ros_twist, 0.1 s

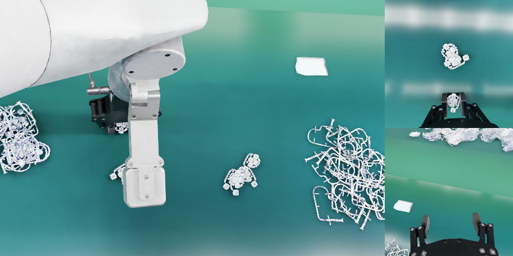R 461 -326 145, 79 19 -58, 25 -97 3, 71. L 408 137 16, 0 0 -100, -10 100 0, 20. Camera 144 209 703, 34 -23 -91, -8 -97 21

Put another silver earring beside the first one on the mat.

right_twist: {linear: {x: 0.000, y: 0.000, z: 0.000}, angular: {x: 0.00, y: 0.00, z: 0.00}}
right_gripper: {position: 0.071}
left_twist: {linear: {x: -0.005, y: 0.001, z: -0.003}, angular: {x: 0.00, y: 0.00, z: 0.00}}
left_gripper: {position: 0.014}
